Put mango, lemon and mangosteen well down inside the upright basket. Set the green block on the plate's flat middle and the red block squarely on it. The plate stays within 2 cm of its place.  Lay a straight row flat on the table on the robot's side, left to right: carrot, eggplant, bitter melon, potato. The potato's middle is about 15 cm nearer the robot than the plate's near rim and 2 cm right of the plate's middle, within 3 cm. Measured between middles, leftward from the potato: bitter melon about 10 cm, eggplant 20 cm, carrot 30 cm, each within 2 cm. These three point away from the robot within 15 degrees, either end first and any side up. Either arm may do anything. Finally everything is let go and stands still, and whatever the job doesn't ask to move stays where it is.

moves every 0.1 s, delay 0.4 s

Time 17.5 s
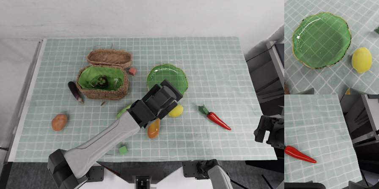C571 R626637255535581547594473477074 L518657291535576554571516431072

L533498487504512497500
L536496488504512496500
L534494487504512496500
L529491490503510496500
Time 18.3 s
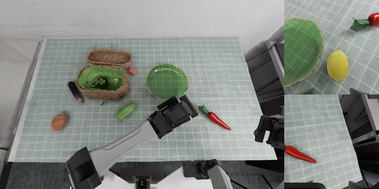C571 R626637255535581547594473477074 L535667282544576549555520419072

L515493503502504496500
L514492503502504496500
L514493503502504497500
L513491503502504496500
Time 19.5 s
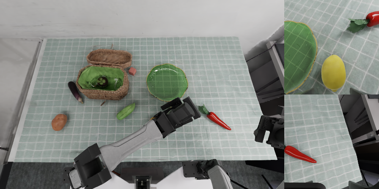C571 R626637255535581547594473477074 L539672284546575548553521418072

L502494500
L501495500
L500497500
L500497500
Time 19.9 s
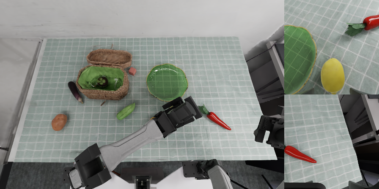C571 R626637255535581547594473477074 L541670284548574548551520417072

L500497500
L500497500
L500497500
L500497500
L500497500
L500497500
L500498500
L500498500
L505509504
L510521508500501499500
L508521507
L502525504498501503500
L499524502497501505500
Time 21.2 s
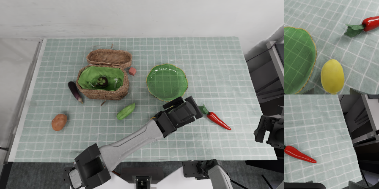C571 R626637255535581547594473477074 L542670284549573548551520417072

L499520502498500504500
L499519501498500504500
L498519501498500504500
L502526505498500503500
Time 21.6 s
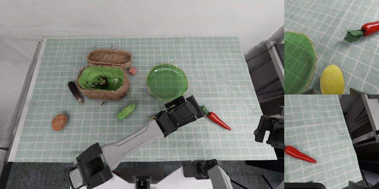C571 R626637255535581547594473477074 L544670285552570549551520416072

L506530508
L508526509
L508520510
L506508509
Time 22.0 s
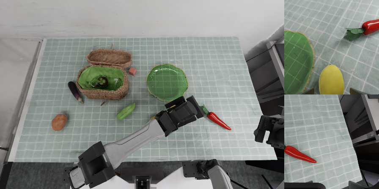C571 R626637255535581547594473477074 L545673285551572548550520416072

L504500507
L502497505
L502497504
L501498504
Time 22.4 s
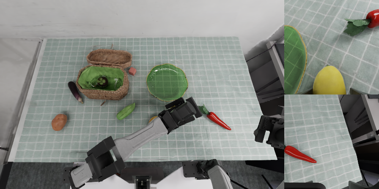C571 R626637255535581547594473477074 L546682287549574546549520415072

L501498504
L501498503
L500499502
L501499501500501500460
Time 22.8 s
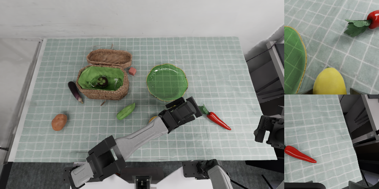C571 R626637255535581547594473477074 L547683287550574546549520415072

L501499500500501500460
L500500500500501500460
L499502499500500500460
L499502499500500501460
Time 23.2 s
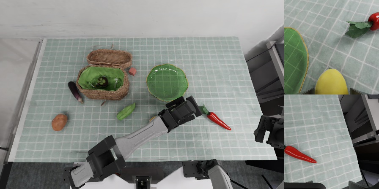C571 R626637255535581547594473477074 L547682288550573547550520416066

L498502499500500501460
L499488500501500499490
L500475501502500497490
L494459509501500499490
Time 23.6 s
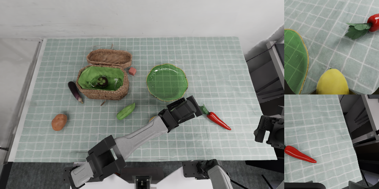C571 R626637255535581547594473477074 L548681288551572547549520415055

L488443517500500501490
L495445519502500497490
L502460514504500494490
L500482501
L500488495
L501488494
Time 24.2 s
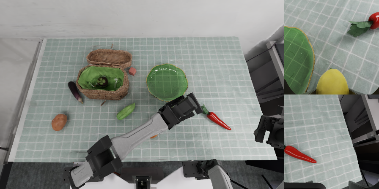C571 R626637255535581547594473477074 L545674291548576545549520415055

L500488494
L500488494
L500488495
L500490495
L499496496
L498502498
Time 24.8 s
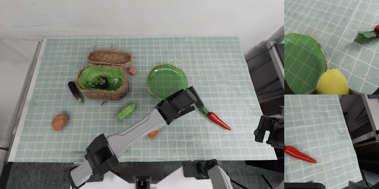C571 R626637255535581547594473477074 L544670295549573547550520416055

L497506499
L498505500
L499503501
L500502501
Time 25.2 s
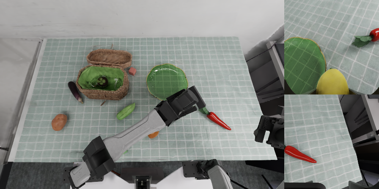C571 R626637255535581547594473477074 L545666294551571548550520416055

hold
hold
hold
hold
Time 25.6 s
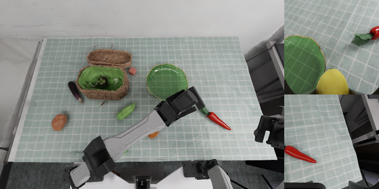C571 R626637255535581547594473477074 L544667293551572547550520416055

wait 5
L489494504499497501490
L478486507499494502490
L463473512499490503490
L451458520501486502490
L450451524502484500490
L454454524503483499490
L460461520503485500490
L475472514503489499490
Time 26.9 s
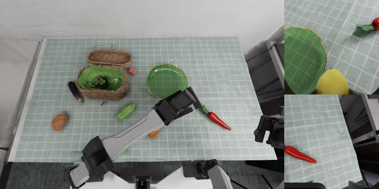C571 R626637255535581547594473477074 L537667292544578545550520416055

L476470515504488499490
L470465516504487499490
L463460520504485499490
L473461520505487497490
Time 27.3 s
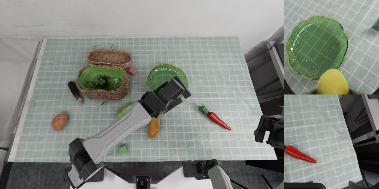C571 R626637255535581547594473477074 L522657297534580549560521423055

L472463520506487497490
L468467517505486498490
L461468516504485500490
L471470516505487498490
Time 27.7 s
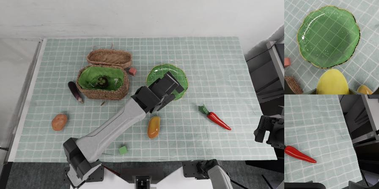C571 R626637255535581547594473477074 L512654299525583550566523428055

L469470518506486498490
L465472517505485499490
L459473517504484501490
L468474516505486499490
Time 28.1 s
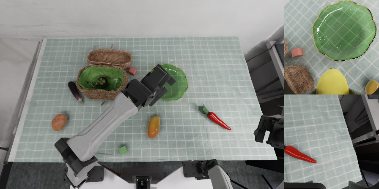C571 R626637255535581547594473477074 L502649303517584552572525436055

L467477517506486499490
L464481516505485500490
L458482515504483502490
L466482514504486501490
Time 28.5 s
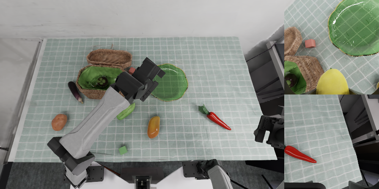C571 R626637255535581547594473477074 L491646306508585553579527445055

L466484516506485501490
L464489516505485501490
L458493515503483502490
L465494512503486502490
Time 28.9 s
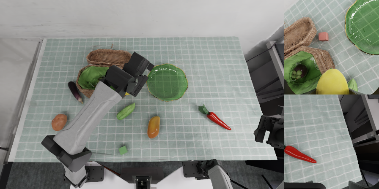C571 R626637255535581547594473477074 L480645309498585552584530454055

L464497512503485503490
L463502512502485503490
L458506513501483504490
L465507510500486504490
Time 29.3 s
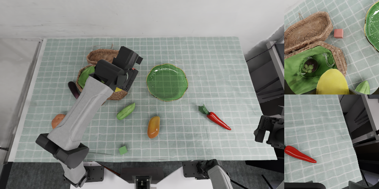C571 R626637255535581547594473477074 L469644313489585552588532466055

L463512510499486505490
L463518510498485505490
L459523511497484506490
L467523510497487505490
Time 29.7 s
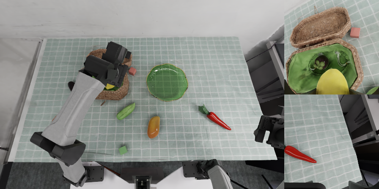C571 R626637255535581547594473477074 L459643317481583552591534478055

L466527510497487505490
L466529511497486505490
L463532513497485506490
L469528511497487505490
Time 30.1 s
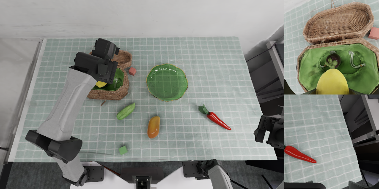C571 R626637255535581547594473477074 L448645319472583549592537490055

L473533509498489505490
L476538508499490504490
L475543506498490504490
L479533503497491503490
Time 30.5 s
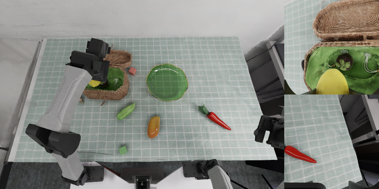C571 R626637255535581547594473477074 L438651322464583543592540499055

L485522502497493503490
L492514502499495502490
L495511502499497502490
L496510501499497502490
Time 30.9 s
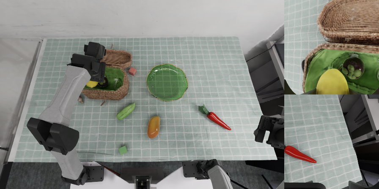C571 R626637255535581547594473477074 L432660324459582539591542506055

L496510501499497502490
L496509501500497502490
L497517501
L498522500
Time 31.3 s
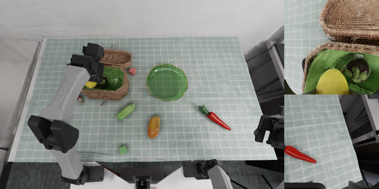C571 R626637255535581547594473477074 L430662324458583537590543507055

L498523497
L499514498
L499511498
L499510500
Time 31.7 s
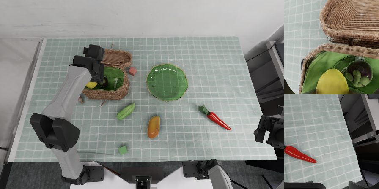C571 R626637255535581547594473477074 L429666325456582537589544510055

L499511499
L499510498
L499509499
L500510498
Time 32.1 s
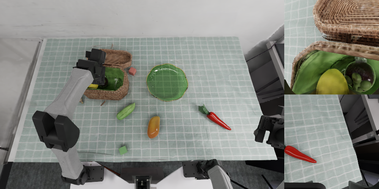C571 R626637255535581547594473477074 L429671324455582536589545510055

L500510499
L500508499
L500505499
L500504499
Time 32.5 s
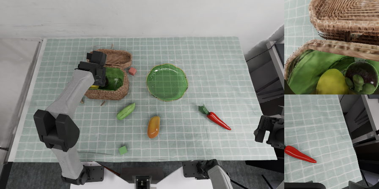C571 R626637255535581547594473477074 L429674324455581536589545510055

L500503499
L500502499
L500502499
hold
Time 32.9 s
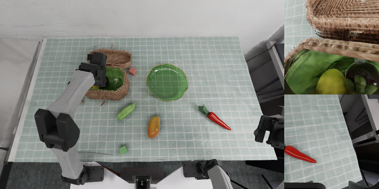C571 R626637255535581547594473477074 L429676324455581536589545510055

hold
hold
hold
hold
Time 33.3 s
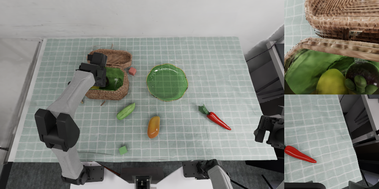C571 R626637255535581547594473477074 L429676324455581536589545510055

L500499500500500500518
L501498501500500500518
L509488505502501499518
L516477509505502499500
L523456509507502498500
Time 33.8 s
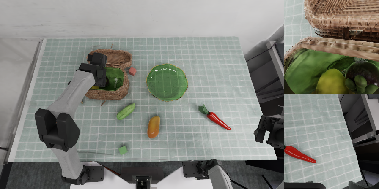C571 R626637255535581547594473477074 L428677324455582536589545510055

L529437508510502498500
L533426505512502497500
L531421501513502497500
L518423493509503496500
